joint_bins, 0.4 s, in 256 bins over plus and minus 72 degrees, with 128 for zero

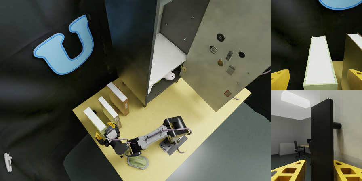R joints 66 57 54 61 -57 51, -39 -55 520, -64 61 47, 69 72 1, 29. L joints 70 93 59 31 66 7, 281 648 277, 100 8 -3, 7 -99 -7, 73. Camera -37 668 1264, 35 -29 -89, -64 -77 0

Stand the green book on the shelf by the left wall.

128 128 128 128 128 128 79 123 138 124 141 124 126 201
